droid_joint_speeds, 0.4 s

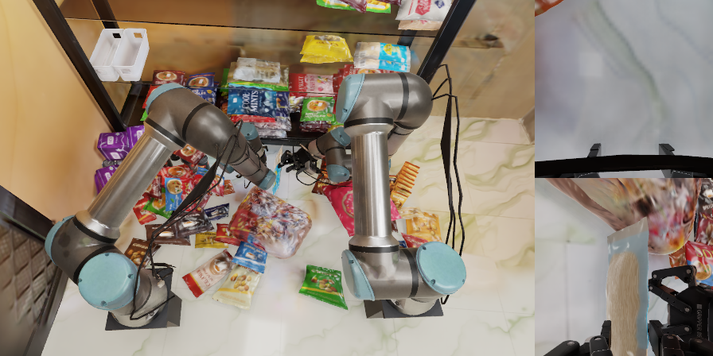R joints 90 -28 110 -178 -50 9, 551 -73 96, 8 64 -76, 10 76 65, 42. L joints 50 -21 90 -165 -100 57, 565 11 19, -3 -21 -98, 99 -13 0, 60. Camera -189 27 1266, 51 -2 -86, -4 -100 0

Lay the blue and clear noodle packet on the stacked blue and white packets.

[0.31, -0.10, -0.19, 0.37, -0.67, 0.25, 0.62, 0.05, -0.08, 0.08, 0.01, -0.01, 0.05, 0.32]
